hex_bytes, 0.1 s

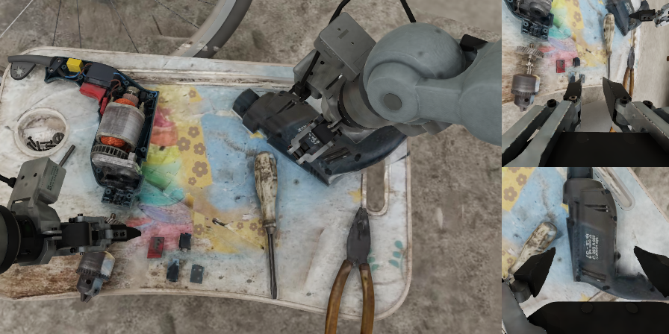R 87 901 415, -25 94 24, 69 0 72, 92. L -146 821 239, 57 78 25, 82 -57 -7, 24. Camera 960, 0 93 37, 100 0 0

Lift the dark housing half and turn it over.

7FB80E81C8018027DF000800800800800800800BC7
